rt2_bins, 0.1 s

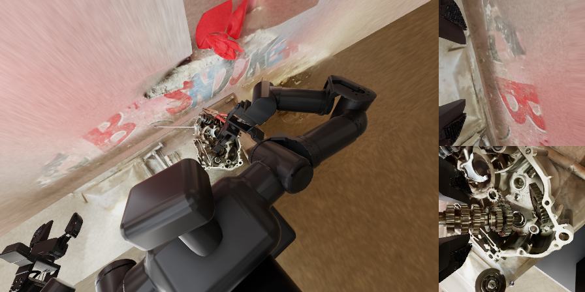R 229 -197 156, 12 54 -84, -53 75 40, 47. L 371 442 228, 74 -31 -59, -38 -92 1, 82. Camera 48 -71 1009, 18 -15 -97, -64 -77 0

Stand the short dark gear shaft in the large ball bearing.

0 126 129 128 131 119 140 247 128 128 128 128 128 128 0
